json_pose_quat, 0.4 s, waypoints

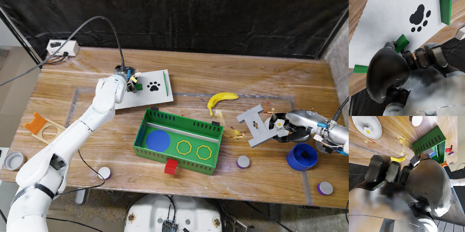R 468 -326 250, -8 49 -87, -99 -16 0, 23, tips -27 -145 238, -26 -178 239, -7 -144 142, 13 -146 137, 32 -150 128. L 733 200 91, 1 0 -100, 98 22 1, 13, tips -30 157 229, -32 180 230, -12 153 144, 5 159 133, 24 162 123. Camera 111 -8 1038, 46 2 -89, 5 -100 0
{"right": {"position": [0.468, -0.326, 0.250], "rotation": [0.166, -0.737, 0.626, 0.194], "gripper": 0.023, "thumb": [-0.027, -0.145, 0.238], "index": [-0.026, -0.178, 0.239], "middle": [-0.007, -0.144, 0.142], "ring": [0.013, -0.146, 0.137], "little": [0.032, -0.150, 0.128]}, "left": {"position": [0.733, 0.200, 0.091], "rotation": [0.004, 0.624, 0.781, 0.004], "gripper": 0.013, "thumb": [-0.030, 0.157, 0.229], "index": [-0.032, 0.180, 0.230], "middle": [-0.012, 0.153, 0.144], "ring": [0.005, 0.159, 0.133], "little": [0.024, 0.162, 0.123]}}

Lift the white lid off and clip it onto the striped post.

{"right": {"gripper": 0.000, "thumb": [-0.027, -0.144, 0.238]}, "left": {"position": [0.735, 0.198, 0.086], "rotation": [0.008, 0.624, 0.781, 0.006], "gripper": 0.000, "thumb": [-0.030, 0.156, 0.229]}}
